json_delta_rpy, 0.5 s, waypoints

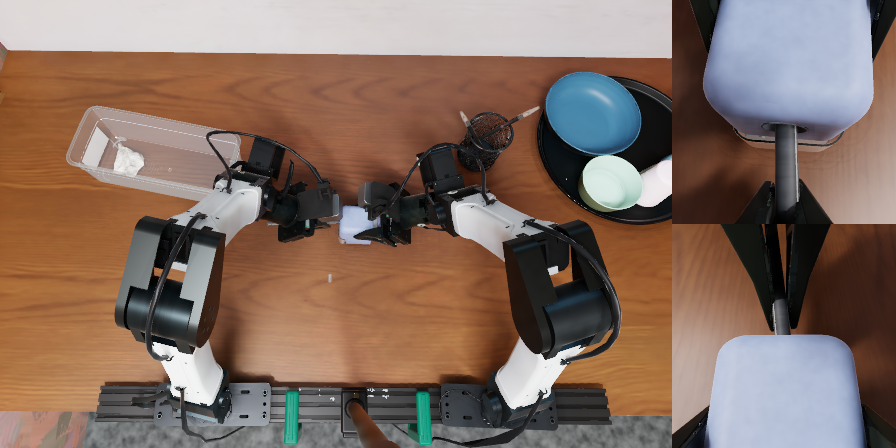R 329 -11 60, 3 81 -58, 100 -5 -2, 57. L 328 62 47, 1 -67 -75, -100 -4 1, 7. Camera 32 43 895, 33 0 -94, 1 -100 1

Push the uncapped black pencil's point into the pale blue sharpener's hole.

{"right": {"position": {"x": 7.8, "y": 0.5, "z": 8.6}, "rotation": {"roll": 1.9, "pitch": -1.0, "yaw": 1.2}, "grip": 0.24}, "left": {"position": {"x": 7.8, "y": -1.9, "z": 8.1}, "rotation": {"roll": -1.8, "pitch": -0.9, "yaw": -1.0}, "grip": 0.00}}
